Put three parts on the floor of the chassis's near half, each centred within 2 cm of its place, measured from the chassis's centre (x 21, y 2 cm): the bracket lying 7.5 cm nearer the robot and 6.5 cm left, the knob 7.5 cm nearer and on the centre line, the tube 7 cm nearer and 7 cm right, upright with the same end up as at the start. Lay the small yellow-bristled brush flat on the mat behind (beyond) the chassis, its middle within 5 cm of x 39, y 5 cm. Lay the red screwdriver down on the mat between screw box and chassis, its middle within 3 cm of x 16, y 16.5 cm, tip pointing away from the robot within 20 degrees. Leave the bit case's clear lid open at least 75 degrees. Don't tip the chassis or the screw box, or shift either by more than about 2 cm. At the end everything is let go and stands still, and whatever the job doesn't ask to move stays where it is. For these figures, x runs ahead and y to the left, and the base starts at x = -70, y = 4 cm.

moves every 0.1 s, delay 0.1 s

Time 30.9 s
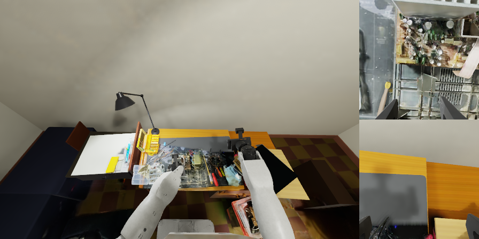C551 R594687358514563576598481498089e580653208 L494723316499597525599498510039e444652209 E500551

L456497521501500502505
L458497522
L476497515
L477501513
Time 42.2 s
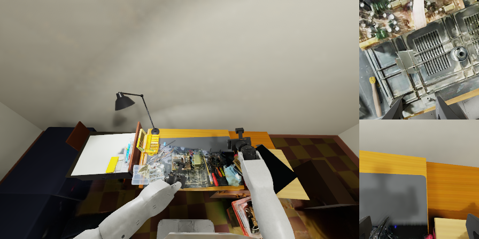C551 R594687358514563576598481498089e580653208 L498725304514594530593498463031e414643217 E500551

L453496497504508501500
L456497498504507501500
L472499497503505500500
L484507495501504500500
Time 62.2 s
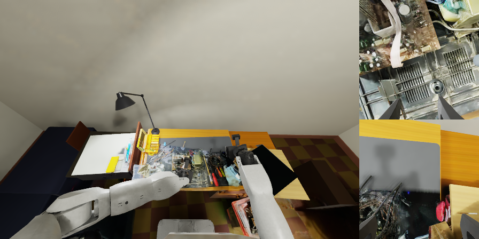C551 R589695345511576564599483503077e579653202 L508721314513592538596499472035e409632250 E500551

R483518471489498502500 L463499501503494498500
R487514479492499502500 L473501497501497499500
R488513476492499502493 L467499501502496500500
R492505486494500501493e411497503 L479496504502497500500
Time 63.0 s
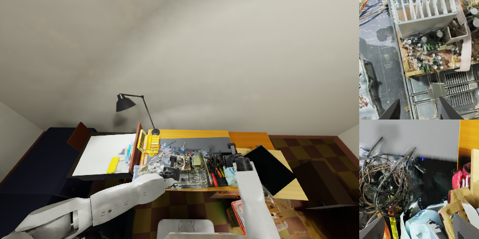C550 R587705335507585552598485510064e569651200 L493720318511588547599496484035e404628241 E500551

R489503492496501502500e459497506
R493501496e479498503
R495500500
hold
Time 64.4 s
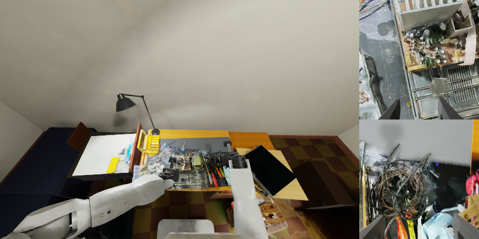C550 R579701338503585552599490511064e559651203 L493721317511588546599496484035e403628240 E500551

R487492516504497502500e525504505
R483492516504497503500e527503507
R481491515504497503500e529503507
R481493512503496503500e531502507
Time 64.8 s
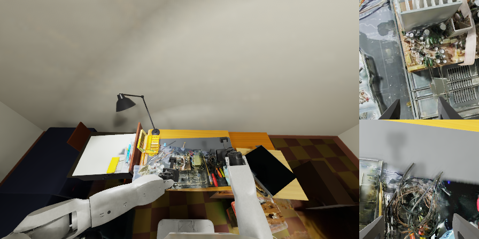C550 R571697344498582558599493513064e568652205 L493721317511588546599496484035e403628240 E500551

R481497509502496503500e533501508
R482500506501497503500e535500508
R482503501499497502500e536499508
R484506497498497502500e537498508
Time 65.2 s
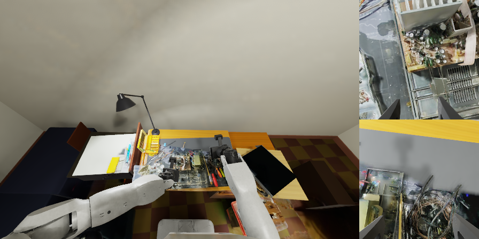C550 R562696347491580559598499517064e579652207 L493721317511588546599496484035e403628240 E500551

R487510492496497502500e538496508
R491514488495498501500e539495508
R494517484493499500500e538494508
R497520480492499500500e538492508
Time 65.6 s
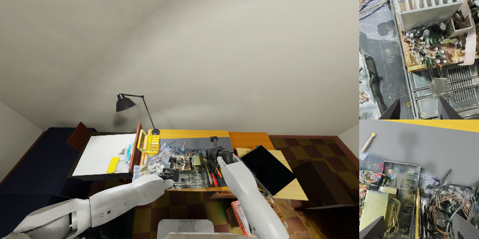C550 R554699343486583554598503520064e593650210 L493721317511588546599496484035e403628240 E500551

R501522477491499499500e537491507
R506524474490499498500e537490506
R510525471489499497500e535489506
R513524469489500497500e534488505
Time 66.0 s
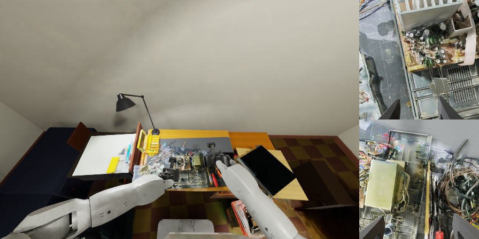C550 R552707333486590542598506520064e606647213 L493721317511588546599496484035e403628240 E500551

R516524468489500496500e533488505
R519524467489501496500e530488505
R521522468489501495500e528488504
R522520469489501495500e525488504
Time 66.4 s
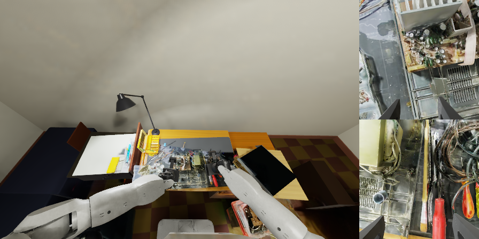C550 R556716319490596527598505519064e618642215 L493721317511588546599496484035e403628240 E500551

R521517471490501495500e523489504
R521515474491501496500e520490503
R519513477493501496500e517491502
R516510482494501496500e513493501
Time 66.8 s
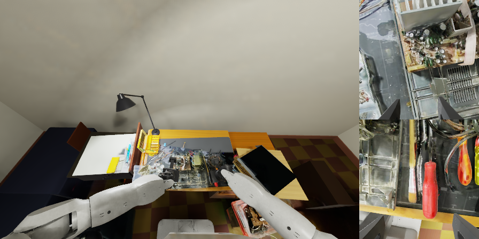C550 R563722308496599514598502517064e625638216 L493721317511588546599496484035e403628240 E500551

R511508486495500498500e510495501
R507505492e506497501
R505503497e504499500
R503502498
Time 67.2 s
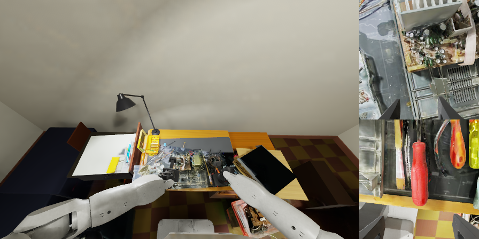C550 R567724304499600509599500517064e629636216 L493721317511588546599496484035e403628240 E500551

R500502498
R500503498
R500502498
R500502498
R500502498
R501502499
R500502499
R500502499
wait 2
L487500501501498500500
L476499503502496499500
Re512492513 L466498504503494498500
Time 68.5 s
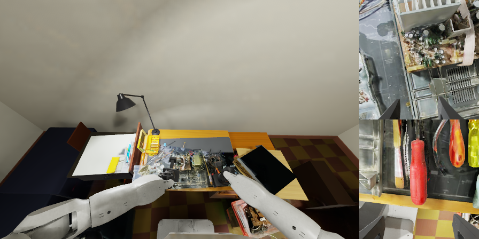C550 R567725303498600509599500517064e629635217 L493720317512588547599495484035e402627240 E500551

Re515489518 L456499505503493499500
R505498506 L455500504503493499500
R507499511502501498494 L459497506504494499500e482491481
R499506500500500499494e511491518 L462495508504494499500e485492482
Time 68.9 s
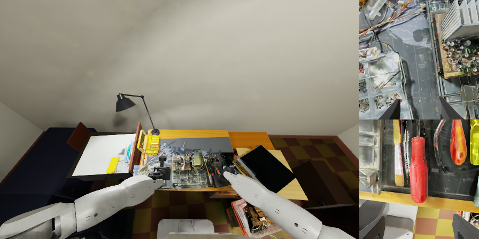C550 R568724304499600509599500517063e633633220 L477719320509585552600493493035e395622235 E500551

R495512491e514488521 L463495507503493499500
R497509492 L477499501501496499500
R507504505501501499495 L477497505502496499500
R505506503501501500495 L473492513503495498500
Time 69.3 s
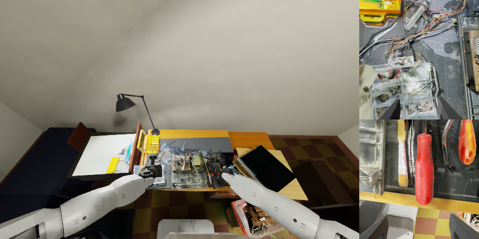C550 R566727303499600508598500518057e634631225 L465716323506583556600492500035e390619231 E500551

R500510496e510490517 L467488518504493498500
R499509493e511488520 L476492512503495499500
R501507496498499500495 L477495509502496500500
R506503505501500499494 L480495509502496499500
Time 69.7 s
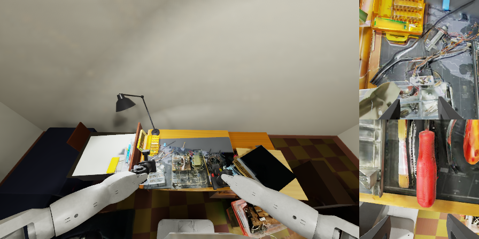C550 R565730301498600508598501518052e636629228 L455712330504580560599490507035e386615230 E500551

R504505501 L481495510502496499500
R501508494e507492513 L483495510502497499500e497499494
R500509491e507491515 L485497508502498500500e498500494
R502505495 L488501502
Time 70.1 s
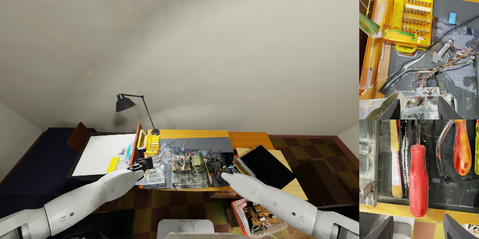C550 R566731303499600509598500519047e637628231 L451708334504578563598486511035e385614229 E500551

R506501504500501499495 L491503499500499501500
R505504500500501499495 L493501501500498500500
R503508494 L491500502
R501508493e505493512 L491500503501498500500
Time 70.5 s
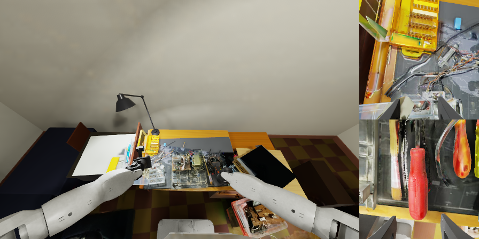C550 R567730305499599510598499518041e637627234 L448708335503578563598487512035e384613228 E500551

R501509492e506492514 L489499504
R502506496 L491500503501498499500
R507502503 L493501502
R506503500 L495502500
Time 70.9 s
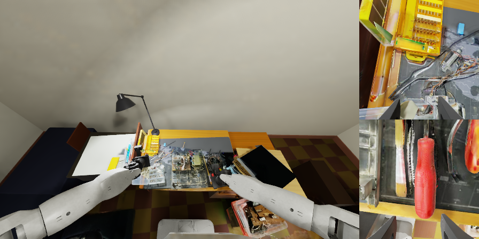C550 R566732303499600509598500519041e638626236 L446707336502577564598486514035e384612228 E500551

R504504494 L497503499
R504504494 L498502499
R503504493 L498502499
R503505493 L498502500
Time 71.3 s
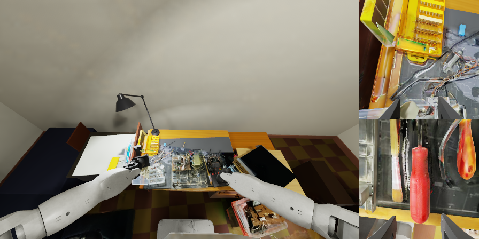C550 R566732305499600510598499519041e638626237 L445707336502577564598486514035e384612228 E500551

R503503495 L499502500
R502502498
R501501500
hold
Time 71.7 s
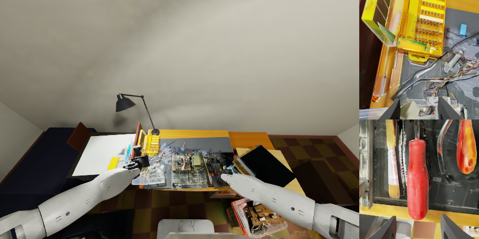C550 R567733303499600509598499518041e639625237 L445707336502577564598486514035e384612228 E500551

hold
R500502499
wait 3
R500508501
R500513502
R500512502500500500500
R495509502
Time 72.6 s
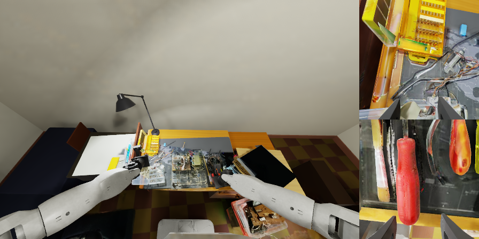C550 R570736303501600509598498517041e638625237 L445707336502577564598486515035e384612228 E500551

R494507502e497501508
R496508502e497500509
R498505503
R499504505
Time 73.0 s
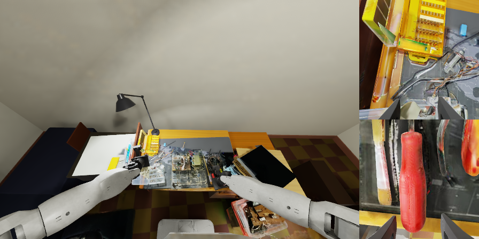C550 R569739302500600508598499518041e637625239 L445707336502577564598486515035e384612228 E500551

R497506503
R496508501
R496506501
R496503500500499501469
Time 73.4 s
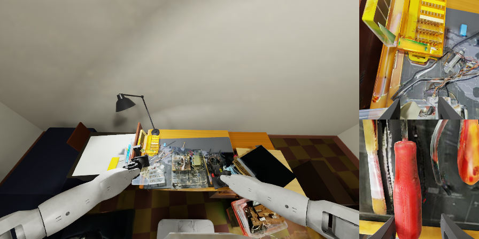C550 R569741304500600509598499517041e636626240 L445707336502577564598486515035e384612228 E500551

R496501500500499501469e500500505
R498501501500500500482
R499501501500500500487
R499501501500500500487
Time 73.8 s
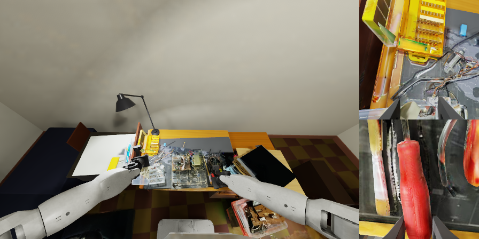C550 R568741303499600509598499518024e636625241 L445707336502577564598486515035e384612228 E500551

R499501500500500500487
R499501500
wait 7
R502499489
R505497479
R507492471
R515489467501500500490
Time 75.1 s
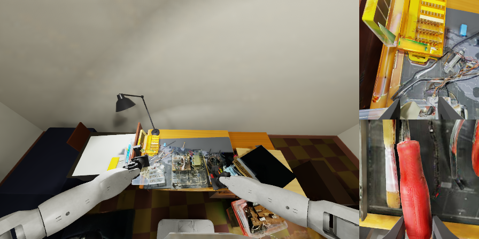C550 R566739300498600510598500518024e638625239 L445707336502577564598486515035e384612228 E500551

R513471482506500500490
R508455496511500501490
R492450508511499503490
R481450517511498503490
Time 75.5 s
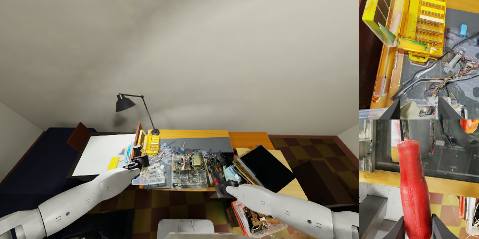C550 R568728293496598517598500519024e646619233 L445707336502577564598486515035e384612228 E500551

R473468517506497503490
R463483513501497504490
R461493513499497503490
R472495511500497502490
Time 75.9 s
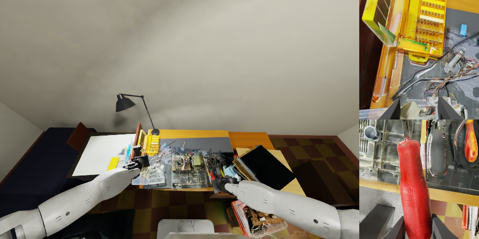C550 R558717298492597524598502521024e647618234 L445707336502577564598486515035e384612228 E500551

R472495509500497502490
R469497507499497502490
R464497507499497502490
R469497506500498503490
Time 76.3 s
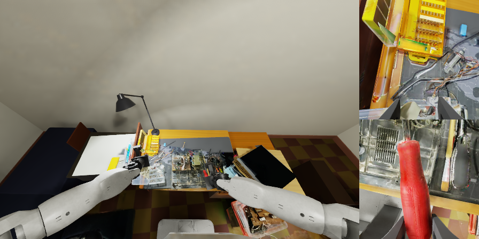C550 R548715301490597522597504524024e641623239 L445707336502577564598486515035e384612228 E500551

R468497503500497503490
R467499501499497502490
R464500501499497502490
R469499501500497503490
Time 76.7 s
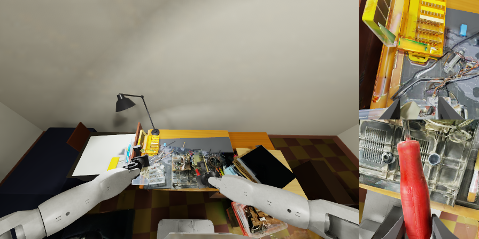C550 R536715303486597521596508527024e633627242 L445707336502577564598486515035e384612228 E500551

R468498499500497503490
R468500500499497502490
R464501501499496502490
R470499501500497502490
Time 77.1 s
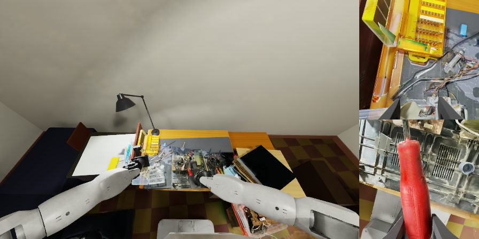C550 R524715302482596520595511530024e626631245 L445707336502577564598486515035e384612228 E500551

R468498500500497502490
R467500500499497502490
R463501501499497502490
R470499501500497502490
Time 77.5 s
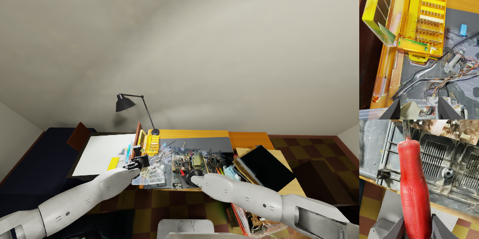C550 R512715302479596518593514534024e618635247 L445707336502577564598486515035e384612228 E500551

R469501500499502502490
R468506500498506502490
R470509500497507501490e472510504
R464511496496510502490e466512502
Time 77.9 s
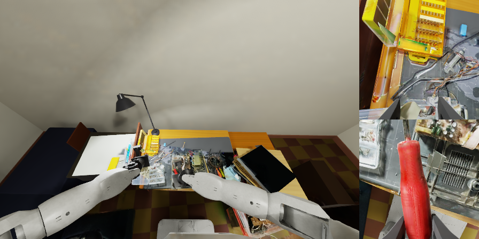C550 R501716303478596517594516530024e608638249 L445707336502577564598486515035e384612228 E500551

R464515498495514502490
R474512500497511501490
R482520497495508501490
R488529496494507501490
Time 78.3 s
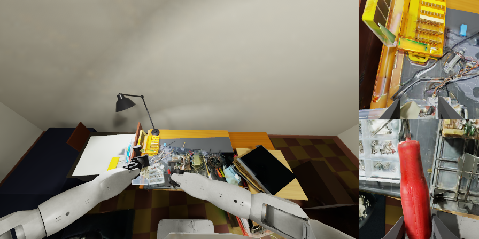C550 R488720302478596515597520515024e595642249 L445707336502577564598486515035e384612228 E500551

R495537499493507499490
R496522499496504499490e488501505
R497516500498502500490e492499507
R495513502499501501490
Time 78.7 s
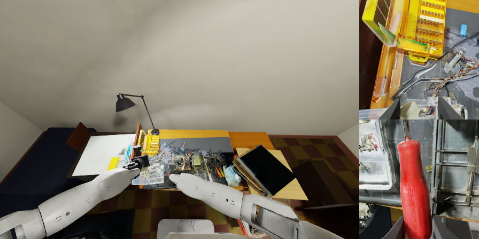C550 R487732300480598509598519506024e589644248 L445707336502577564598486515035e384612228 E500551

R498515505
R501514503499502499490
R500508502
R499507501
